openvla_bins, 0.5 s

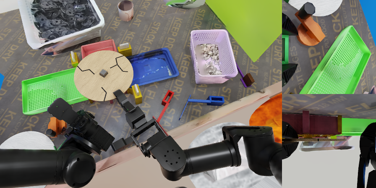R -89 -1 719, -57 -73 36, 0 -44 -90, 5. L -251 105 692, -55 -1 83, 56 -74 37, 56. Camera 705, 0 -44 -90

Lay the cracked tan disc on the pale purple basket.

128 125 122 128 128 128 0 128 126 127 128 128 128 199
